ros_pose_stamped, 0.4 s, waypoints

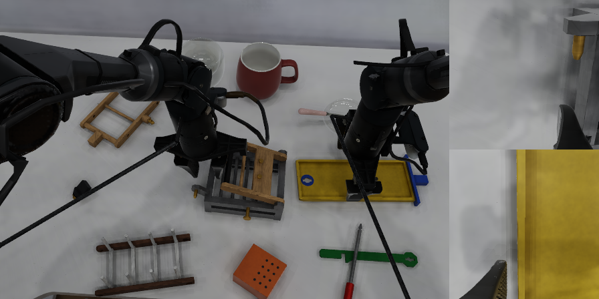R 388 -217 45, -1 0 -100, -100 -4 1, 100. L 365 30 66, -4 -13 -99, -6 -99 13, 31. Camera 8 -16 694, 54 3 -84, 5 -100 0
right_pose: {position: {x: 0.3882, y: -0.2174, z: 0.0448}, orientation: {x: 0.720, y: -0.694, z: -0.005, w: 0.003}}
right_gripper: {position: 0.0998}
left_pose: {position: {x: 0.3646, y: 0.0302, z: 0.0664}, orientation: {x: 0.997, y: -0.033, z: -0.016, w: 0.066}}
left_gripper: {position: 0.0311}

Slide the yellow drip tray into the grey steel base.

right_pose: {position: {x: 0.3897, y: -0.2202, z: 0.0156}, orientation: {x: 0.722, y: -0.692, z: 0.000, w: 0.003}}
left_pose: {position: {x: 0.3685, y: 0.0248, z: 0.0402}, orientation: {x: 0.997, y: -0.038, z: -0.003, w: 0.070}}
